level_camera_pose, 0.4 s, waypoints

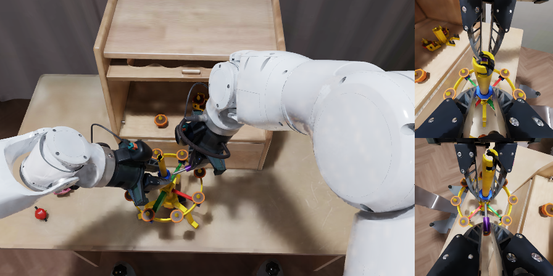R -34 651 325, -37 92 -13, -35 -1 94, 12. L -99 659 301, 61 76 23, 36 -1 -93, 27. Camera 861, 0 85 52, 100 0 0
R491663331463592487465499594012 L475665325561576523536499407027

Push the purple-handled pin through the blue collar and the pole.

R489663331463592488464498593000 L475665325561576523536499407000
